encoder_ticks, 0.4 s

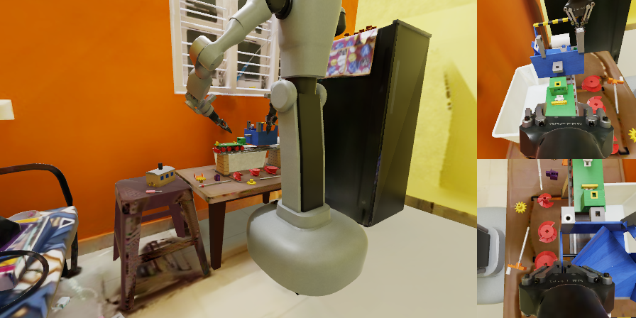R joints 10 59 -101 101 57 -32 -4, 307 -60 259, 0 28 -96, 100 -2 -1, 4. L joints 63 -40 -1 -78 -6 -18 58, 377 193 281, 10 -76 -64, -99 1 -16, 59. Camera -814 885 450, 81 -53 -25, -54 -84 1
2158,2724,894,3198,2698,1684,2001,4,2769,1592,2038,1166,1976,1845,2710,59

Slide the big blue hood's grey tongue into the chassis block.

2167,2758,853,3176,2731,1726,2026,0,2769,1592,2038,1166,1976,1845,2710,60
